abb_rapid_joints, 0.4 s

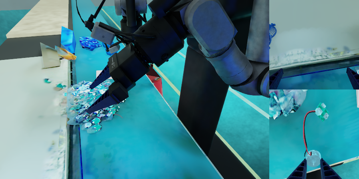R joints -47 -54 61 -127 -59 88 8, 221 -151 86, -1 1 -100, -34 -94 0, 22. L joints -8 10 8 -138 14 85 93, 438 234 237, 80 -9 -59, -14 -99 -5, 103. Camera 445 614 481, -24 -82 -52, -96 28 0
T_ROB_R: MoveAbsJ [-47.0,-54.4,60.9,-126.7,-59.4,88.0,8.0], vmax, fine, tool0;
T_ROB_R: g_MoveTo 22.2;
T_ROB_L: MoveAbsJ [-8.1,9.8,7.7,-138.0,13.7,84.5,93.3], vmax, fine, tool0;
T_ROB_L: g_MoveTo 103.4;

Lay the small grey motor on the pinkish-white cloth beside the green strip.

T_ROB_R: MoveAbsJ [-47.5,-73.8,64.3,-128.8,-64.8,76.5,-46.0], vmax, fine, tool0;
T_ROB_R: g_MoveTo 11.2;
